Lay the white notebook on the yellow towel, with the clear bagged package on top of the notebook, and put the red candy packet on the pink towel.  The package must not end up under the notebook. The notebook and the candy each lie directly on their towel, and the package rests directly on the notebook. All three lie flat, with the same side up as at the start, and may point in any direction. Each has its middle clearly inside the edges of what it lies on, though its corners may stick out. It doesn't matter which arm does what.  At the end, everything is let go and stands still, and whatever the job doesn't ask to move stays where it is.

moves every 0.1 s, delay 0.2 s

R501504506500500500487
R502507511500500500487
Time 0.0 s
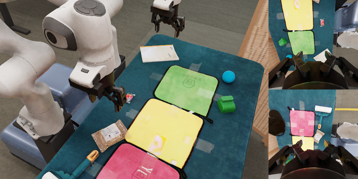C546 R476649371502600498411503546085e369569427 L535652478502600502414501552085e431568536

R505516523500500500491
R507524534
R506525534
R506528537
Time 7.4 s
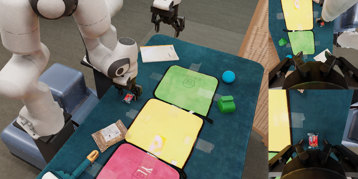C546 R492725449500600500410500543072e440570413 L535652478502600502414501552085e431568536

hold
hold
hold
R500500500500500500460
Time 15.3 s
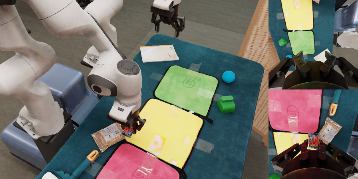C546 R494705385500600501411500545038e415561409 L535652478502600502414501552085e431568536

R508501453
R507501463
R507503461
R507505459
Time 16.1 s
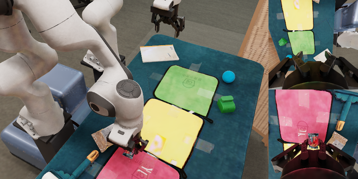C546 R495706363501600500410501545038e421563400 L535652478502600502414501552085e431568536

R508524453
R509527459
R509527464
R509521474
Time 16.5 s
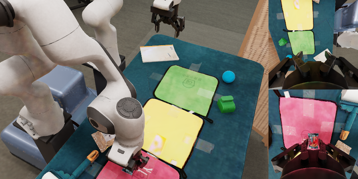C546 R495710349500600501411499545038e426566392 L535652478502600502414501552085e431568536

R508519479
R508517483
R507515484498498499490
R506514485498498499490
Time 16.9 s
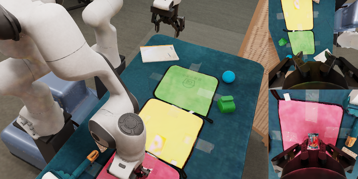C546 R496717343499600502411499545038e431570385 L535652478502600502414501552085e431568536

R506511486498498499490
R505510489497498499490
R505510491497498499490
R505510493497498500490
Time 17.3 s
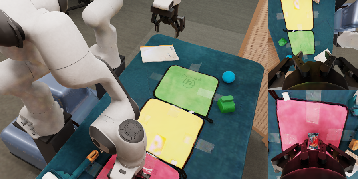C546 R496721341500600502411499545038e433572382 L535652478502600502414501552085e431568536

R505508493
R506506494
R506505494
R506503495
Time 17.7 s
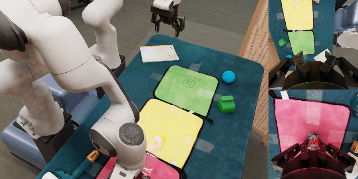C546 R496723340499600502410499544038e435573380 L535652478502600502414501552085e431568536

R506502495
R506501495
R506501495
R506501495
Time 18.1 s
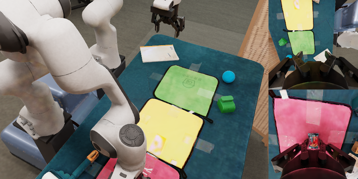C546 R496724340499600502410498544038e436574380 L535652478502600502414501552085e431568536

R505501496
R503501498
hold
hold
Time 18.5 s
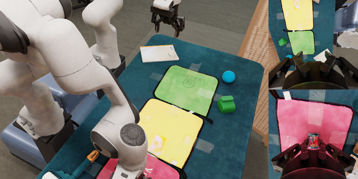C546 R497724339500600500410500543038e436574380 L535652478502600502414501552085e431568536

hold
hold
hold
R500499500500500500540 L500500500500500500470
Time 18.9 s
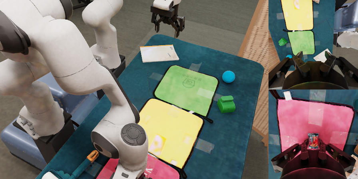C546 R498724338500600499410500543038e436574380 L535652478502600502414501552085e431568536

R500499500500500500540 L500500500500500500470
R500499500500500500540 L500500500500500500474
R500499501501500500538 L500500500500500500483
R500499501501500500528 L500500500500500500492
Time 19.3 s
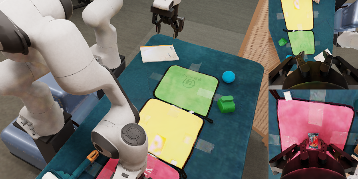C546 R498724338500600499410500543051e436574380 L535652478502600502414501552068e431568536

R500500501501500500519
R499500501501500500510
hold
hold
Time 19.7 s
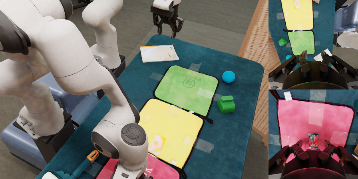C546 R498724338500600499410500543084e436574380 L535652478502600502414501552055e431568536

hold
hold
hold
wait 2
R500499501
